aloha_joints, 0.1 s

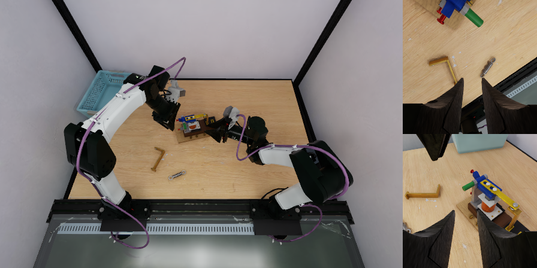R joints 26 89 28 59 -41 1, 298 -34 180, 39 92 -1, 92 -39 -2, 30. L joints -23 103 95 -68 18 7, 304 124 185, 10 -37 -92, -54 -80 26, 24. Camera -119 -3 849, 50 0 -86, 0 -100 0
[-0.401, 1.790, 1.652, -1.190, 0.316, 0.116, 0.27, 0.461, 1.547, 0.494, 1.022, -0.718, 0.009, 0.33]

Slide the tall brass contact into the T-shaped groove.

[-0.341, 1.903, 1.621, -1.268, -0.022, 0.036, 0.24, 0.461, 1.547, 0.494, 1.022, -0.718, 0.009, 0.34]
